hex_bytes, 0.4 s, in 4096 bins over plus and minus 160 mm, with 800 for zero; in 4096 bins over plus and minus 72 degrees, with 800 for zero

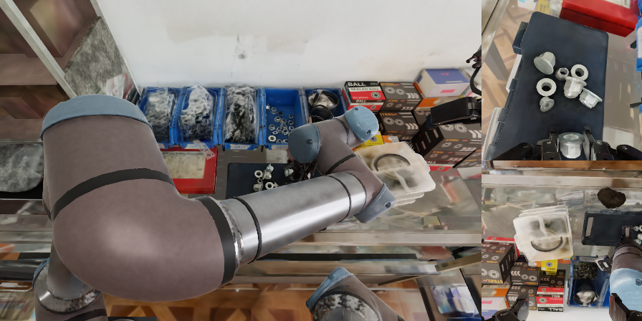R 371 332 291, 2 87 49, -100 2 -1, 87. L 146 689 394, -35 93 13, -14 -19 97, 31. Camera 765, -1 84 54, 100 1 0

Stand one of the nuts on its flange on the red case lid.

8008008008008008000078027FA805800800800FFF
